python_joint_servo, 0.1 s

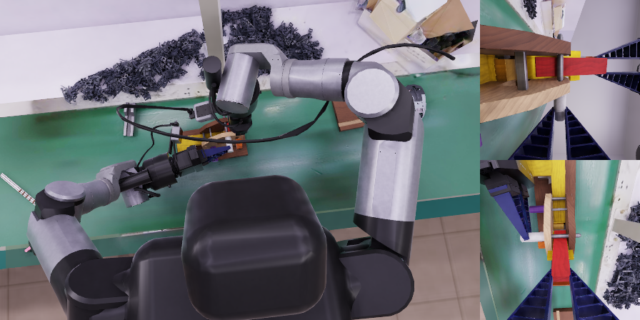R joints -106 -39 98 -89 -102 64 -112, 386 -41 186, 0 8 -100, 100 6 1, 24. L joints -48 43 -100 -66 41 -59 -13, 325 -3 122, 28 -96 -1, 2 -1 100, 16. Camera 82 -11 1159, 20 -2 -98, -11 -99 0
right.servo_j([-1.857, -0.674, 1.713, -1.548, -1.786, 1.119, -1.962])
right.gripper.move(0.024)
left.servo_j([-0.840, 0.746, -1.739, -1.156, 0.711, -1.032, -0.219])
left.gripper.move(0.016)

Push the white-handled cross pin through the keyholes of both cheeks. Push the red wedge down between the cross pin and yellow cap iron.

right.servo_j([-1.851, -0.667, 1.716, -1.542, -1.781, 1.116, -1.962])
right.gripper.move(0.000)
left.gripper.move(0.000)
